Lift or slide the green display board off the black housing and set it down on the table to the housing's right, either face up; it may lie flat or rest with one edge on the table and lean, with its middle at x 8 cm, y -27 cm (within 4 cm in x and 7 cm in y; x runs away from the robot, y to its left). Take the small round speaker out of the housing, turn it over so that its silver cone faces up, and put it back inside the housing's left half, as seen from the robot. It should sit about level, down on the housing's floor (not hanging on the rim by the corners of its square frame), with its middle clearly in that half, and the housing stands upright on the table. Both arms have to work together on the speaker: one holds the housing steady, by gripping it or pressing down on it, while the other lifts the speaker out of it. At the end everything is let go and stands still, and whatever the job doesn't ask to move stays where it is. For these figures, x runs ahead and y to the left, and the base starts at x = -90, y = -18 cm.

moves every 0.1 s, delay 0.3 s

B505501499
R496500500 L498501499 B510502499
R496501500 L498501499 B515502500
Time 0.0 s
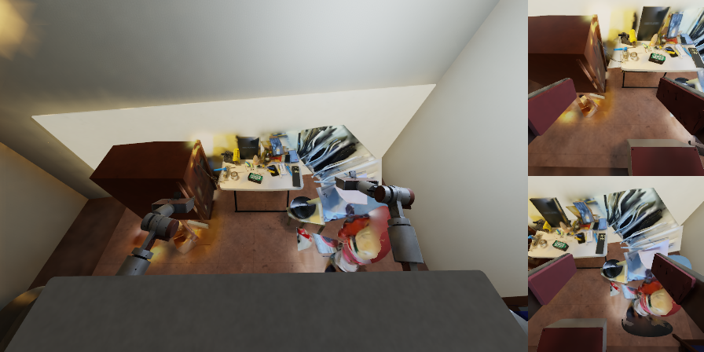C553 R607692390499568573600501500085e613653253 L398705369500569572600498502084e394656232 E500552

R497501500 B518503500
B519504500
B519504500
B519504500
B520504500
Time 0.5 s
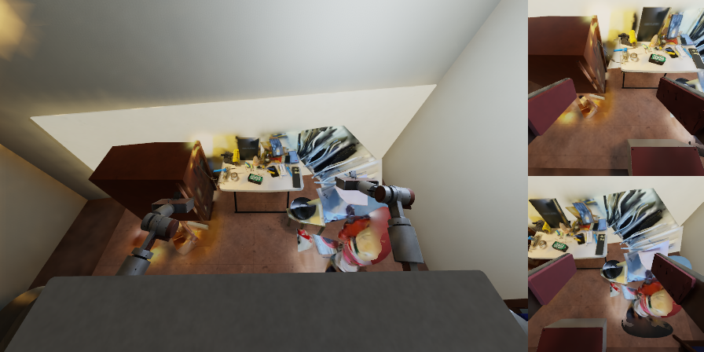C553 R607692390499568573600501500085e613653253 L398705369500569572600498502084e394656231 E500552

B520504500
B520504500
B520504500
B519504500
B519504500
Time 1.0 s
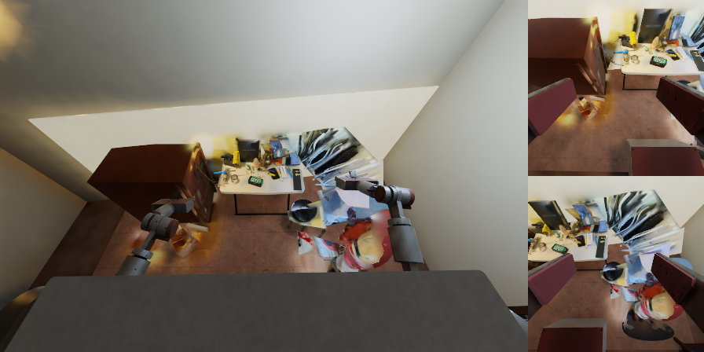C553 R607692389499568573600501500085e613653253 L398705369500569572600498502084e394656231 E500552

B519504500
B519504500
B520504500
B520504500
B520504500
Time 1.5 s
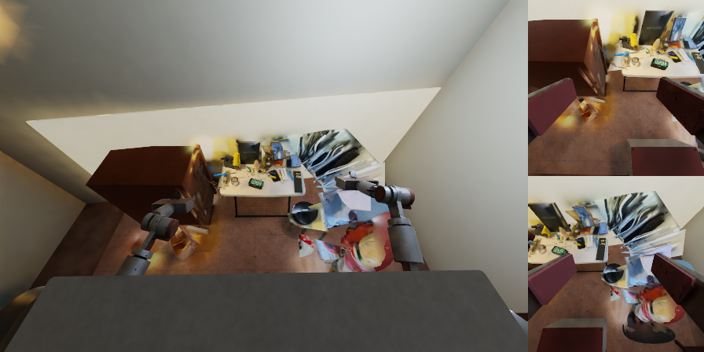C553 R607692389499568573600501500085e613653253 L398705369500569572600498502084e394656231 E500552

B520504500
B519504500
B519504500
B519504500
B520504500
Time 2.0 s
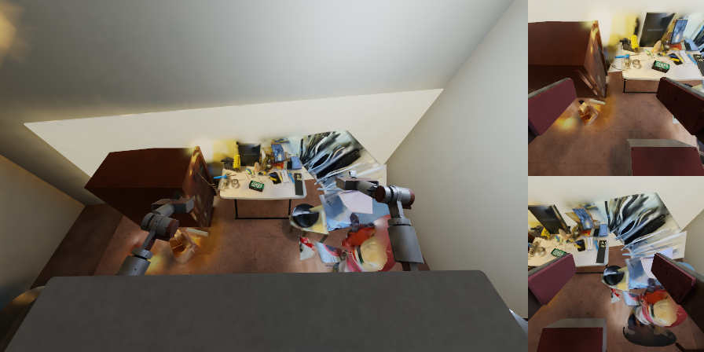C553 R607692389499568573600501500085e613653253 L398705369500569572600498502084e394656231 E500552

B520504500
B520504500
B520504500
B519504500
B519504500
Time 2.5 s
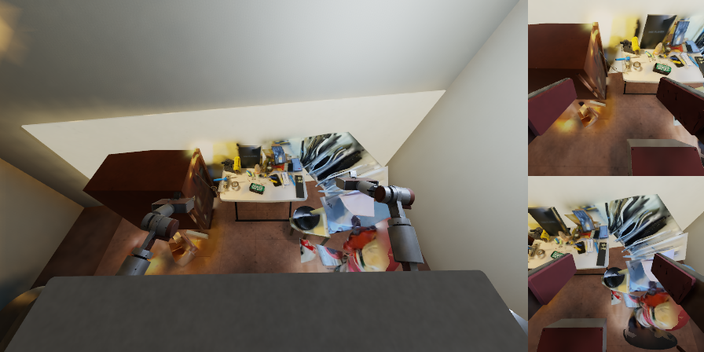C553 R607692389499568573600501500085e613653253 L398705369500569572600498502084e394656231 E500552

B519504500
B519504500
B520504500
B520504500
B520504500
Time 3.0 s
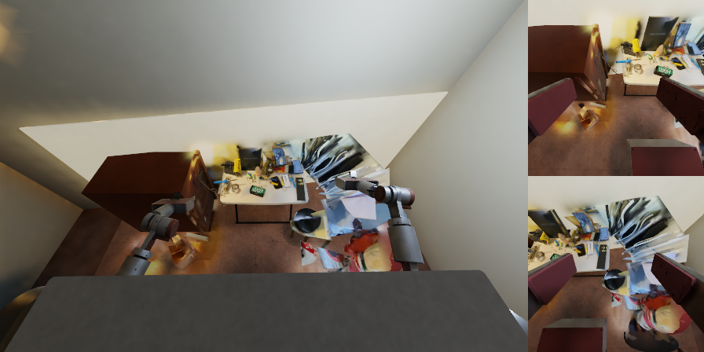C553 R607692389499568573600501500085e613653253 L398705369500569572600498502084e394656231 E500552

B520504500
B519504500
B519504500
B519504500
B519504500
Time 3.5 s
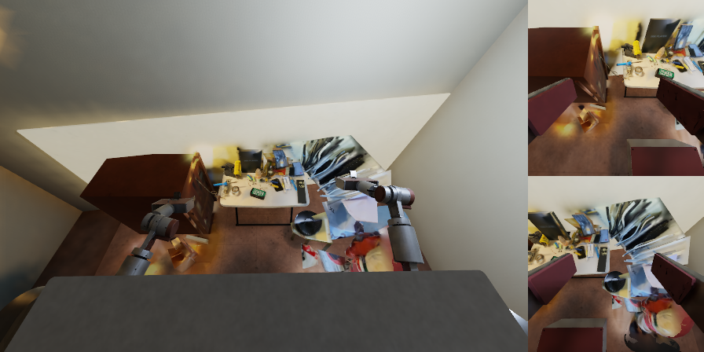C553 R607692389499568573600501500085e613653253 L398705369500569572600498502084e394656231 E500552

B520504500
B520504500
B520504500
B520504500
B519504500
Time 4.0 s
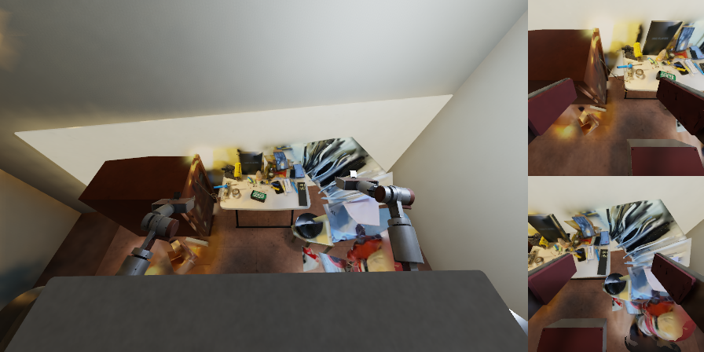C553 R607692389499568573600501500085e613653253 L398705369500569572600498502084e394656231 E500552

B519504500
B519504500
B519504500
B520504500
B520504500
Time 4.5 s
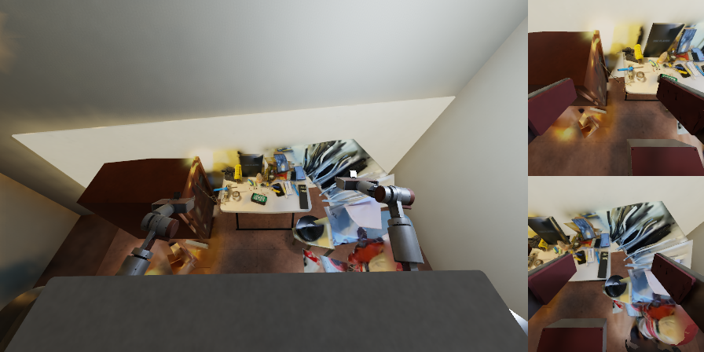C553 R607692389499568573600501500085e613653253 L398705369500569572600498502084e394656231 E500552

B520504500
B520504500
B519504500
B519504500
B519504500
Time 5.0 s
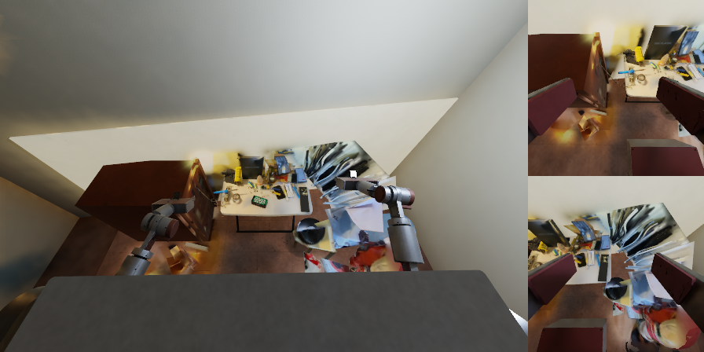C553 R607692389499568573600501500085e613653253 L398705369500569572600498502084e394656231 E500552

B519504500
B520504500
B520504500
B520504500
B520504500
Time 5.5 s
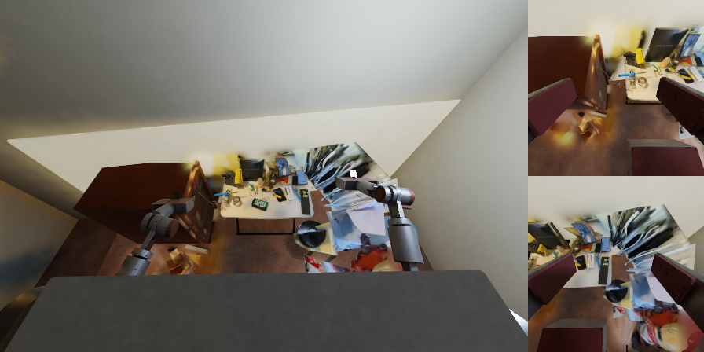C553 R607692389499568573600501500085e613653253 L398705369500569572600498502084e394656231 E500552

B520504500
B519504500
B519504500
B519504500
B519504500
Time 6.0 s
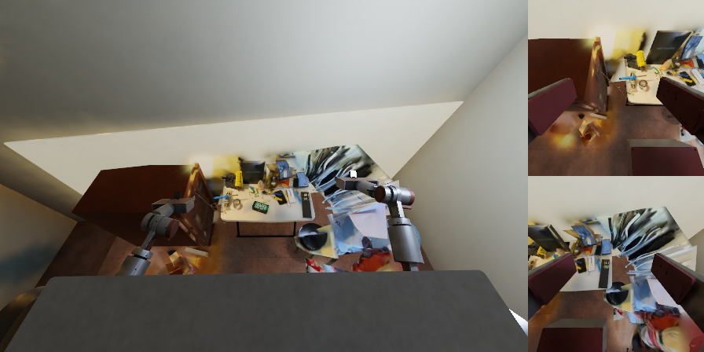C553 R607692389499568573600501500085e613653253 L398705369500569572600498502084e394656231 E500552

B520504500
B520504500
B520504500
B520504500
B519504500
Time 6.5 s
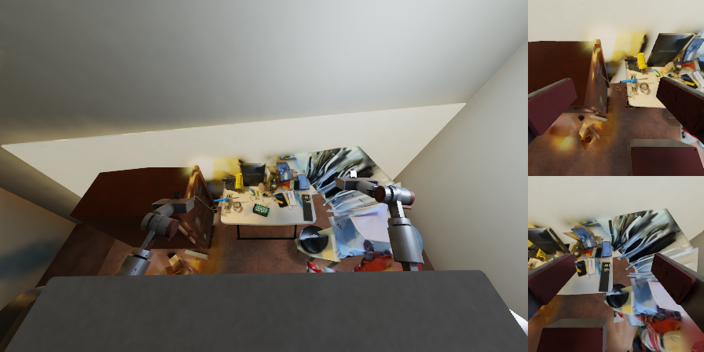C553 R607692389499568573600501500085e613653253 L398705369500569572600498502084e394656231 E500552

B519504500
B519504500
B519504500
B520504500
B520504500
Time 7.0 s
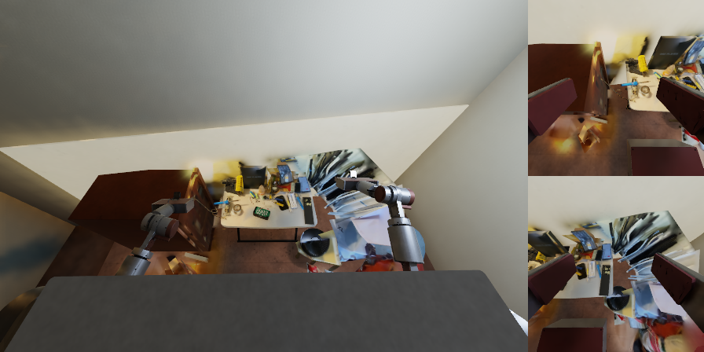C553 R607692389499568573600501500085e613653253 L398705369500569572600498502084e394656231 E500552

B520504500
B520504500
B519504500
B519504500
B519504500
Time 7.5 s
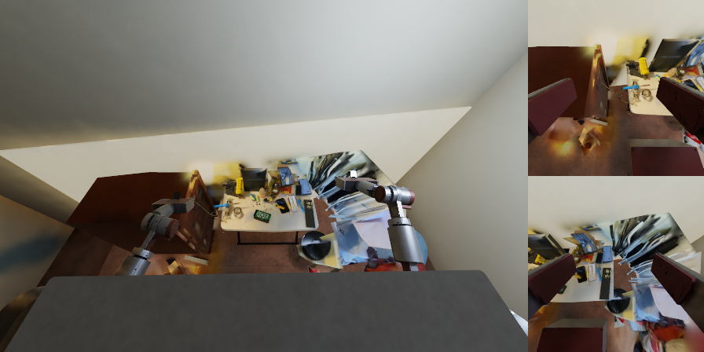C553 R607692389499568573600501500085e613653253 L398705369500569572600498502084e394656231 E500552

B519504500
B520504500
B520504500
B520504500
B520504500
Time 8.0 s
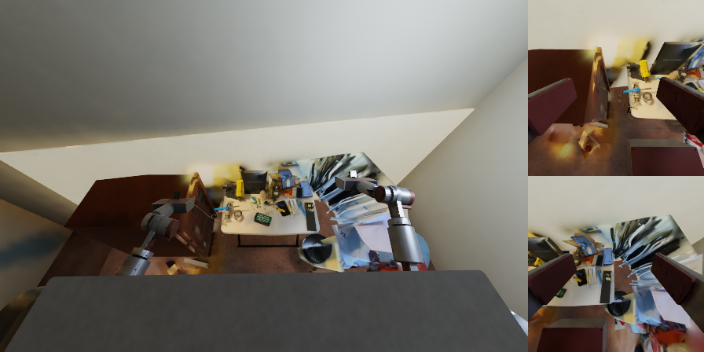C553 R607692389499568573600501500085e613653253 L398705369500569572600498502084e394656231 E500552

B519504500
B519504500
B519504500
B519504500
B520504500
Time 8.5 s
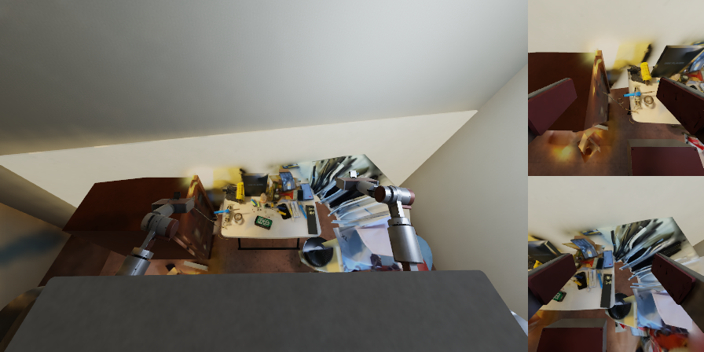C553 R607692389499568573600501500085e613653253 L398705369500569572600498502084e394656231 E500552

B520504500
B520504500
B520504500
B520504500
B519504500
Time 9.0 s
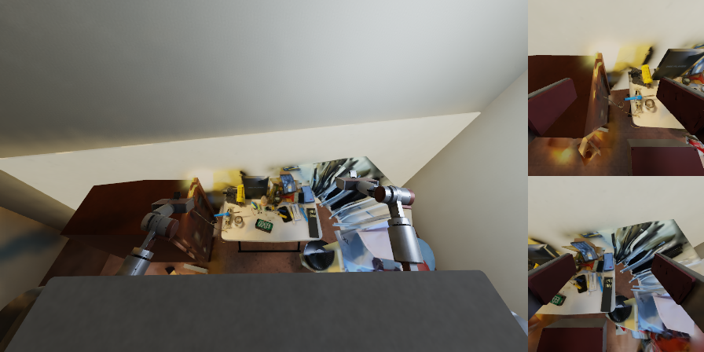C553 R607692389499568573600501500085e613653253 L398705369500569572600498502084e394656231 E500552

B519504500
B519504500
B519504500
B520504500
B520504500
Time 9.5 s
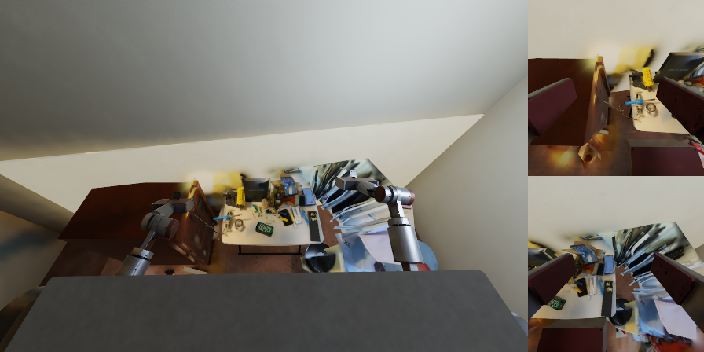C553 R607692389499568573600501500085e613653253 L398705369500569572600498502084e394656231 E500552

B520504500
B520504500
B519504500
B519504500
B519504500
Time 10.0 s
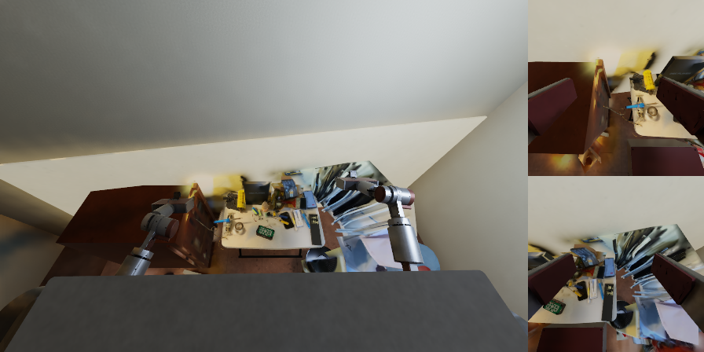C553 R607692389499568573600501500085e613653253 L398705369500569572600498502084e394656231 E500552

B519504500
B520504500
B520504500
B520504500
B520504500
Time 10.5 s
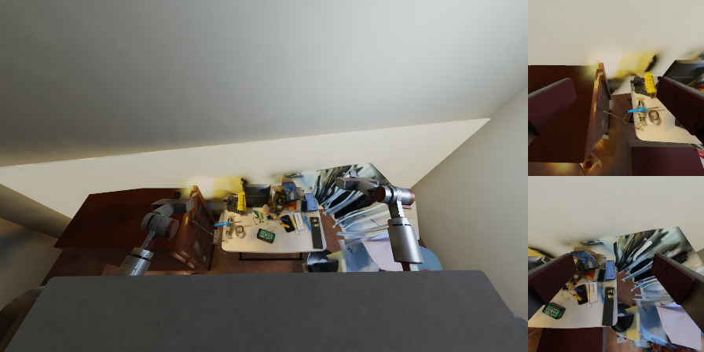C553 R607692389499568573600501500085e613653253 L398705369500569572600498502084e394656231 E500552

B520504500
B519504500
B519504500
B519504500
B519504500
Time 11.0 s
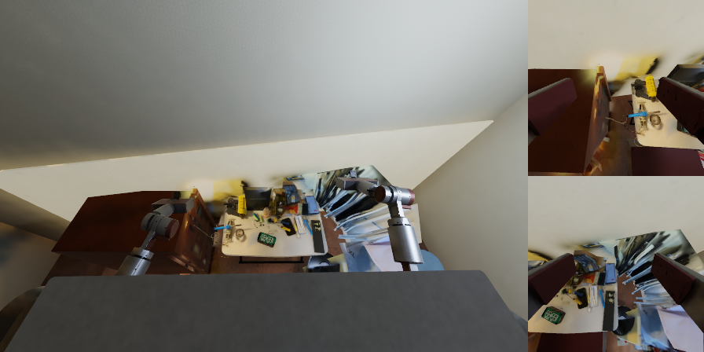C553 R607692389499568573600501500085e613653253 L398705369500569572600498502084e394656231 E500552

B520504500
B520504500
B520504500
B520504500
B519504500
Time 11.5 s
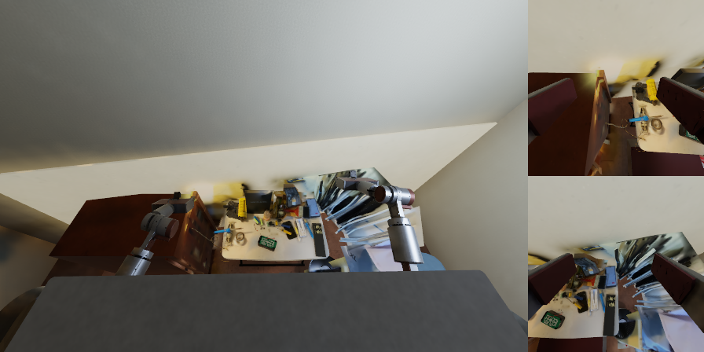C553 R607692389499568573600501500085e613653253 L398705369500569572600498502084e394656231 E500552

B519504500
B519504500
B519504500
B520504500
B520504500
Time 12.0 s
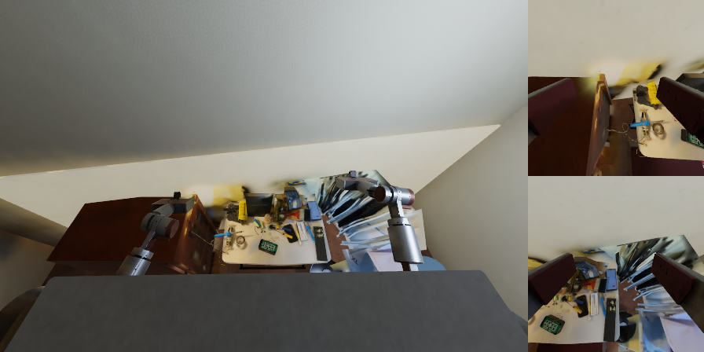C553 R607692389499568573600501500085e613653253 L398705369500569572600498502084e394656231 E500552

B520504500
B520504500
B514503500
B509503500
B505502500
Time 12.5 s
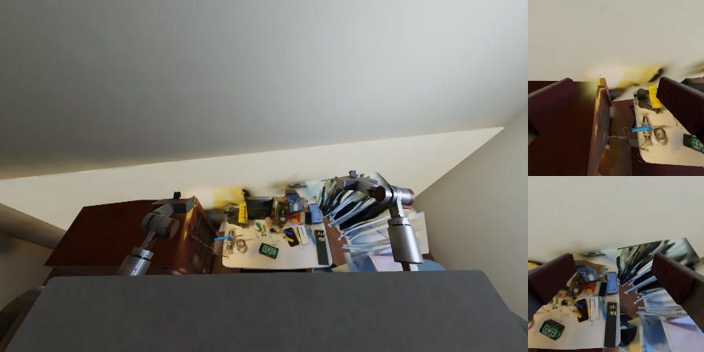C553 R607692389499568573600501500085e613653252 L398705369500569572600498502084e394656231 E500552

hold
hold
R490501493498496498500 L509499495499506501500
R479502485495492497500 L518497491498511503500
R466503475492488495500 L529494485496518505500
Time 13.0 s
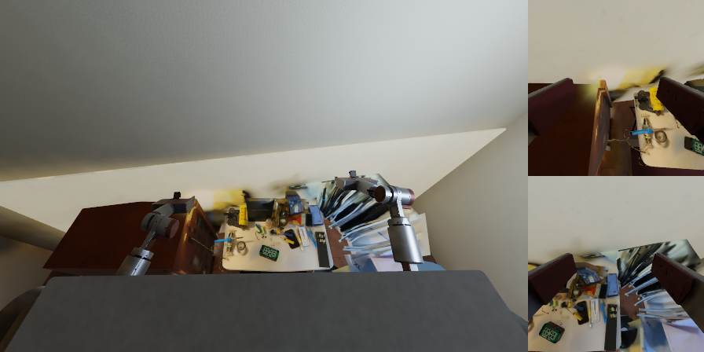C553 R607692389499568573600501500085e613653253 L398705369500569572600498502084e392655231 E500552

R457504468490484493500 L538492481495524506500
R453505466490483492500 L539492479495525506500
R452504466489482492500 L539492479495526506500
R452504466489482493500 L539492479495526506500
R453504467490483493500 L539492480495525506500
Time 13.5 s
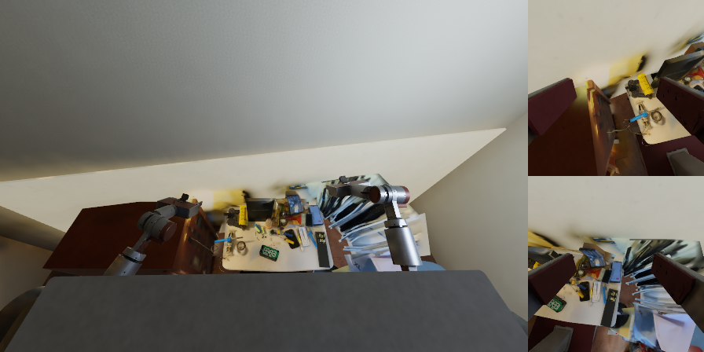C553 R589694375491579561597492524085e612654253 L414702361518575563594506467084e378653235 E500552

R452504466490483492500 L540490480495526506500
R454503466490483492500 L538490481495525506500
R453503466489483493500 L539491480495525506500
R452503467489483493500 L540490480496526506500
R452503467490482492500 L540490480495526506500
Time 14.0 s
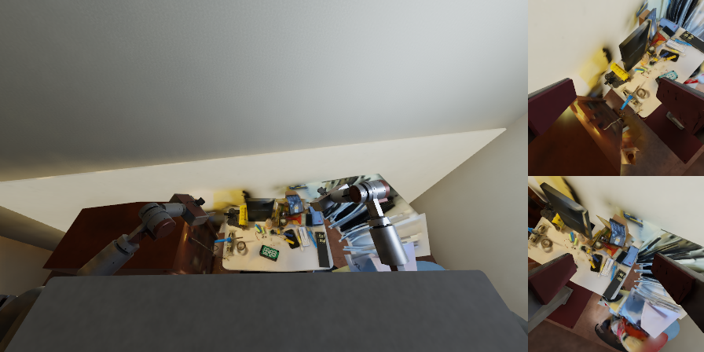C553 R564696356487591539581487557085e606653257 L436698349535584542566510426084e365646250 E500552

R452503466490482492500 L540490481495526506500e508485549
R452503466489483493500 L541489481495526505500e517486547
R451503466489482493500 L540490481495525506500
R454503468490483493500 L538490482496524506500
R455502469490484493500 L538489482496524505500
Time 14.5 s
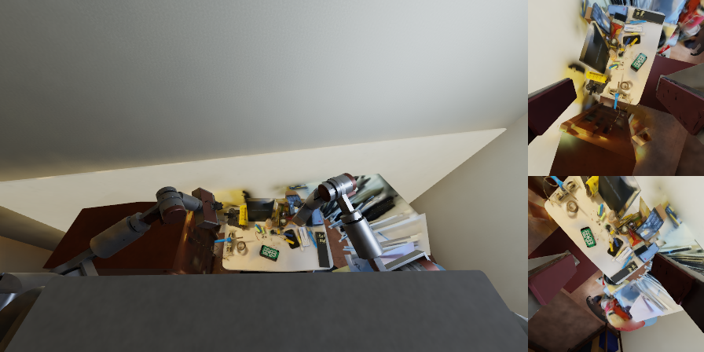C553 R539698338491598516557492582085e592651265 L458693338539591514521506402084e368640272 E500552

R468501478493488495500 L528492487497517503500e538501516
R479500486496493497500 L518495493498510502500e533508502
R491500493498497498500 L508499496499504501500
R497500498e502499505 L503499499
Re504500504
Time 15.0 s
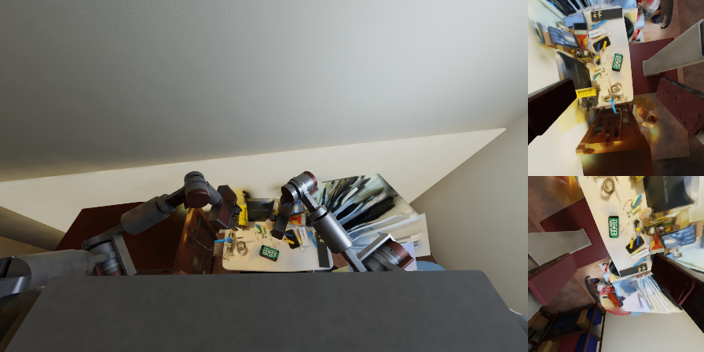C553 R520700324500600500535500594085e578647271 L474689330533594495485500401084e382637287 E500552

hold
hold
hold
R500507500e501508500 L500507500e501507501
R500514500e501515500 L500514500e501514501
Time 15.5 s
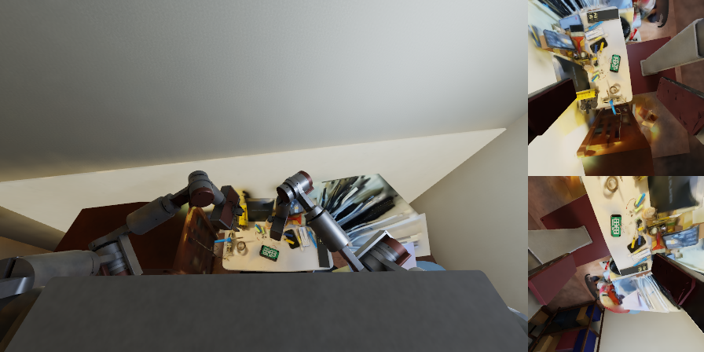C553 R519699323501600499533500594085e577647272 L475689329533594494485500401084e385639287 E500552

R500518500e501518499 L500518500e501517501
R500518500e501518499 L500518500e501517501
R500518500e501518500 L500518500e501517501
R500518500e501518500 L500518500e501517501
R500518500e501518499 L500518500e501517500
R500517500e500518499 L499518500e501518500
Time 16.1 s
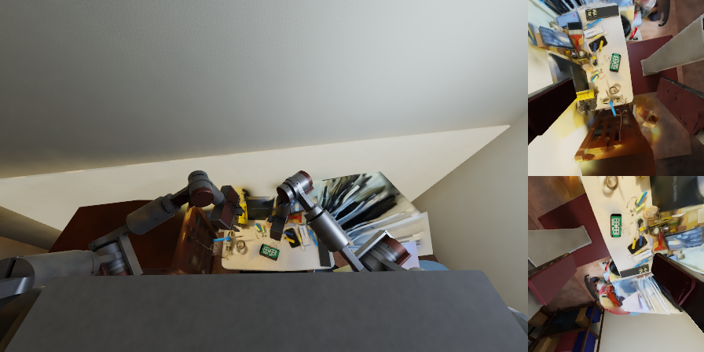C553 R519699323501600499533500594085e577646272 L475689329533594495484500401084e385638287 E500552

R500517500e501518500 L500517500e501518501
R500518500e501518500 L500518500e501517501
R500518500e501518499 L500518500e501517501
R499518500e500518499 L500517500e501517501
R499518500e501518500 L500518500e501518501
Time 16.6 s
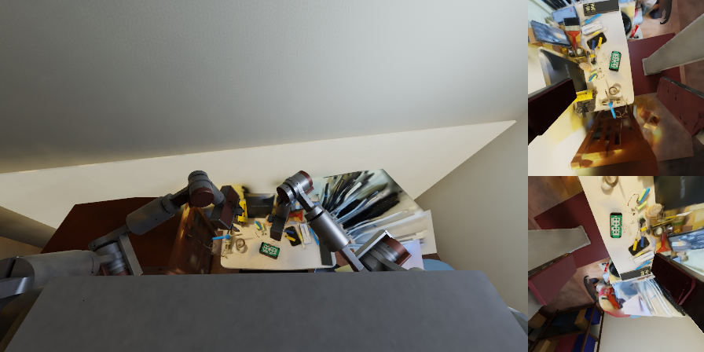C553 R519699323501600499533500594085e577646272 L475689329533594495484500401084e385638287 E500552

R500518500e501518500 L500518500e501518501
R500518500e501518499 L500518500e501517501
R500518500e501518499 L500518500e501517501
R500517500e501518499 L500518500e501518500
R500518500e501518499 L500518500e501518500
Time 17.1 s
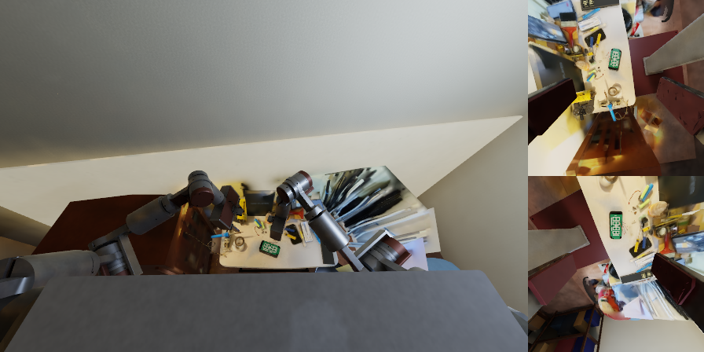C553 R519699323501600499533500594085e577646272 L475689329533594495484500401084e385638287 E500552

R500518500e501518499 L500518500e501517501
R500518500e501518499 L499518500e500517501
R500518500e501518500 L499518500e501518501
R500517501e501518500 L500518500e501518501
R500517501e501518500 L500517500e501518501
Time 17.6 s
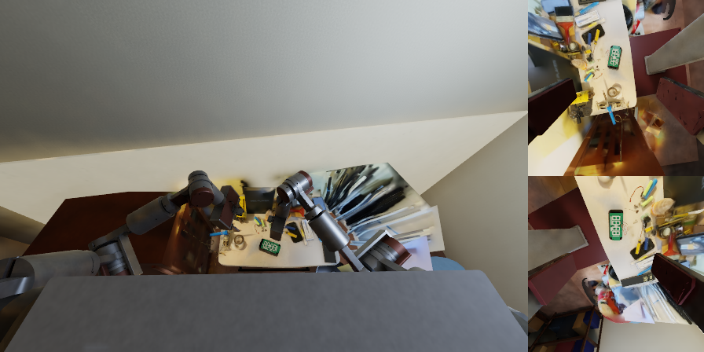C553 R519699323501600499533500594085e577646272 L475689329533594494484500401084e385638287 E500552

R500518500e501518499 L500517500e501517501
R500518500e501518499 L500518500e501517501
R500518500e501518499 L500518500e501518500
R500518500e501518499 L500518500e501518500
R500518500e501518499 L500518500e501517501
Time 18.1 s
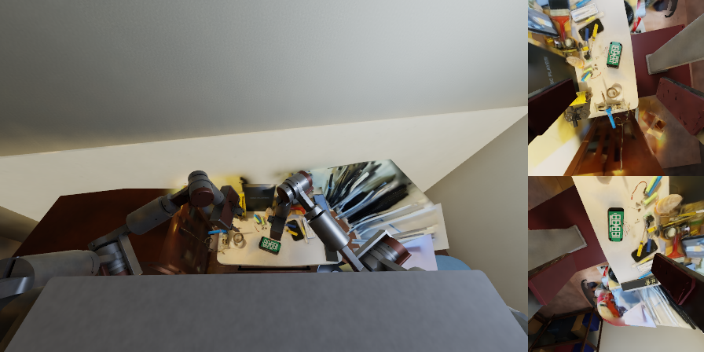C553 R519699323501600499533500594085e577646272 L474689329533594495484500401084e385638287 E500552

R499517500e501518500 L500518500e501517501
R500517500e501518500 L500518500e501518501
R500518500e501519499 L500518500e501518501
R500518500e501518499 L500518500e501518501
R500518500e501518499 L500518500e501517500
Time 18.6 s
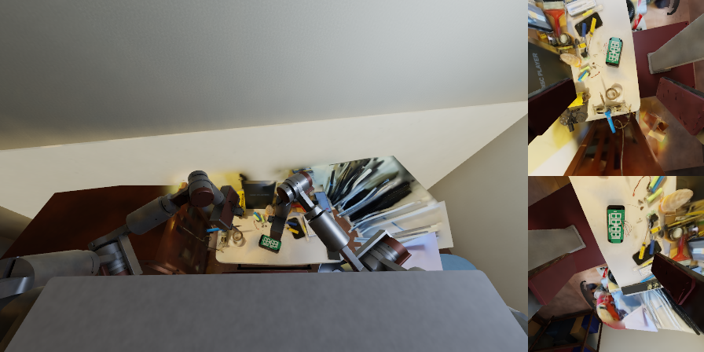C553 R519699323501600499533500594085e577646272 L474689329533594495484500401084e385638287 E500552

R500518500e501518499 L500518500e501517500
R500518500e501518499 L500517500e501517501
R500517500e501518499 L500517500e501518501
R500517500e501519500 L500518500e501518501
R500518500e501518500 L500518500e501518501
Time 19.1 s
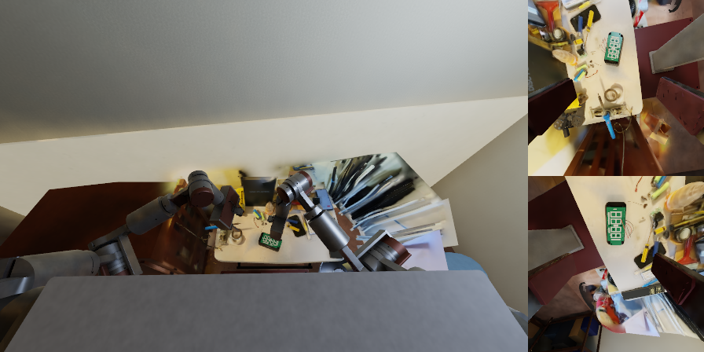C553 R519699323501600499533500594085e577646272 L474689329533594495484500401084e385638287 E500552

R500518500e501518499 L500518500e501517500
R500518500e500518499 L500518500e501517500
R500518500e501518499 L500518500e501518501
R499518500e501518500 L500518500e501517501
R500518500e501518499 L500517500e501517501
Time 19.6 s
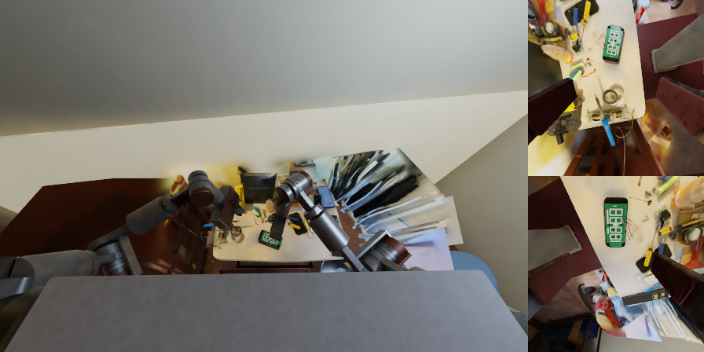C553 R519699323501600499533500594085e577646272 L474689329533594495484500401084e385638287 E500552

R500517500e501518499 L500518500e501518500
R500517500e501518499 L500518500e501518500
R500518500e501518499 L500518500e500517501
R500518500e501519499 L499518500e500518501
R500518500e501519499 L499518499e501518500
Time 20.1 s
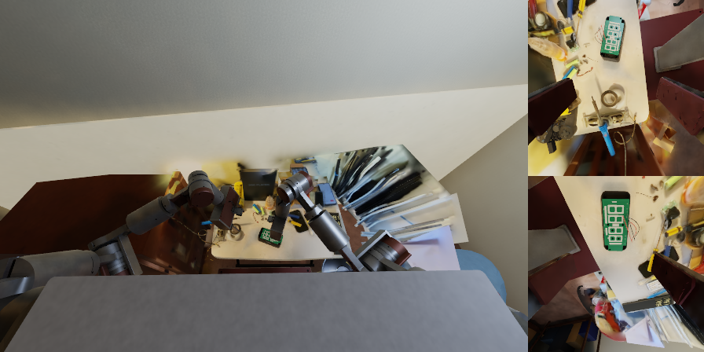C553 R519699323501600499533500594085e577646272 L474689329533594495484500401084e385638287 E500552

R500518500e501518499 L500518500e501518500
R500517500e501518499 L500518500e501517501
R500518500e501518499 L500518500e501517501
R500512500e501512500 L500512500e501511501
R500505500e501506500 L500505500e501506501
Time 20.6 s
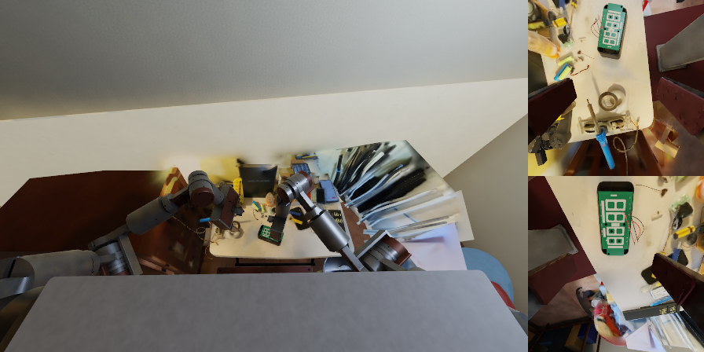C553 R519699323501600499533500594085e577645272 L475689329533594495484500401084e385637287 E500552

R500503500e501504500 L500502500e501503501
R500503500e501505500 L500503500e501504501
R500503500e500506500 L500503500e501505502
R500503500e500505499 L500504500e501504501
R500503500e501504499 L500503500e500503501
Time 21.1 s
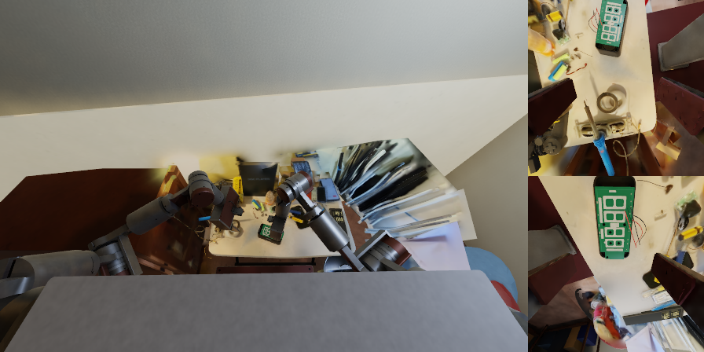C553 R519700323501600499533500594085e577645272 L474690330533594495484500401084e385638287 E500552

R500503500e501504500 L500503500e500503501
R500503500e501505500 L500503500e500504502
R500503500e500506500 L500503500e500505502
R500503500e501505500 L499504500e501504501
R500502500e501504500 L499503500e501503501
